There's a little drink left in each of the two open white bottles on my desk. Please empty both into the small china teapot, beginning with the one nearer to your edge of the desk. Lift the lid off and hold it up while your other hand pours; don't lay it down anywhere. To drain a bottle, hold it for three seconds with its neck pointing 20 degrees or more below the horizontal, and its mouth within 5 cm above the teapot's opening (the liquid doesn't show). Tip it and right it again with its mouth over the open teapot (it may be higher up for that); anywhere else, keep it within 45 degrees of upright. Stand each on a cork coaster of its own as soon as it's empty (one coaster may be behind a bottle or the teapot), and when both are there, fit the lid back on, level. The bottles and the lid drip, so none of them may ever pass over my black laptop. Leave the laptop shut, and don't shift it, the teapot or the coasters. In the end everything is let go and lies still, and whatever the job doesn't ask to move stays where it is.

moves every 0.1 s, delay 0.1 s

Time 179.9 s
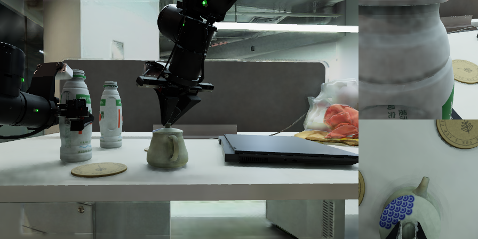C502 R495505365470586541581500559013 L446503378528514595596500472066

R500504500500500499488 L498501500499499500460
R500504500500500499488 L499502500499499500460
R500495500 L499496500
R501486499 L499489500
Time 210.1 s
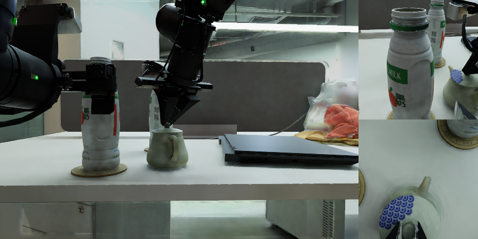C502 R495505364470586542580499560014 L464494338510509599599500490087

R500500500500500500513
hold
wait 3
R501490499
R502480498
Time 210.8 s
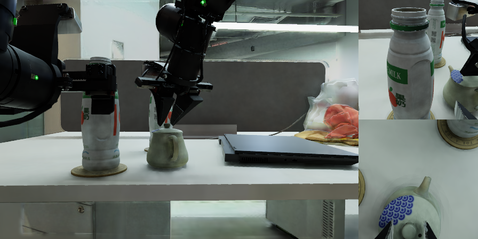C502 R495505364471586541580499560027 L464494338510509599599500490087

R506466493
R509456487
R509463487
R507476489
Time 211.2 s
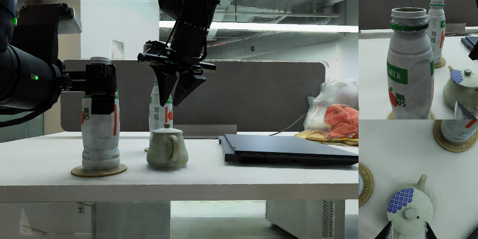C502 R497494363470586542580499560027 L464494338510509599599500490087

R504491492
R502495495
R500496498
R500495498
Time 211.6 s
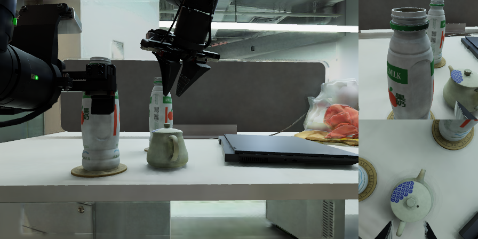C502 R498491361471586541580498560027 L464494338510509599599500490087

R500496498
R500496498
R500496499
R500498499
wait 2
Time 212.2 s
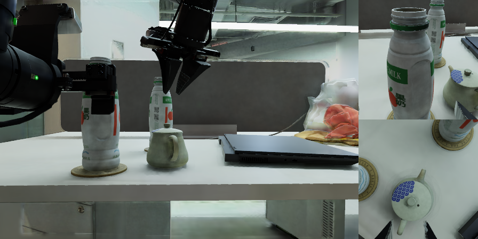C502 R498490360471586542580498560027 L464494338510509599599500490087

hold
hold
hold
hold
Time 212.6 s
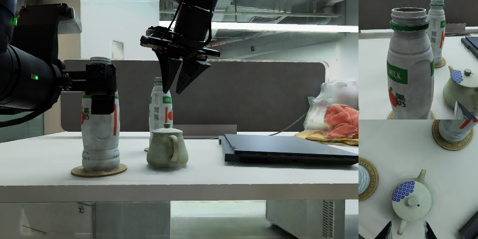C502 R498489360471586542580499560027 L464494338510509599599500490087

hold
hold
hold
hold
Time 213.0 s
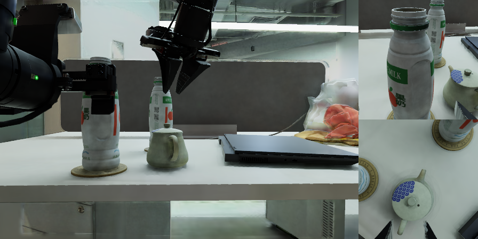C502 R498489360470586542580499560027 L464494338510509599599500490087

hold
hold
hold
hold
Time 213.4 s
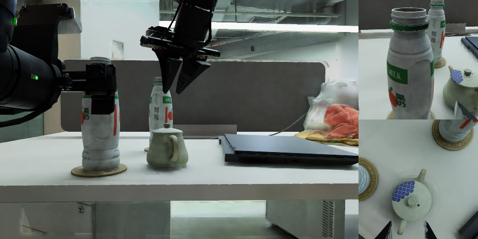C502 R498490360471586542580499560027 L464494338510509599599500490087

done
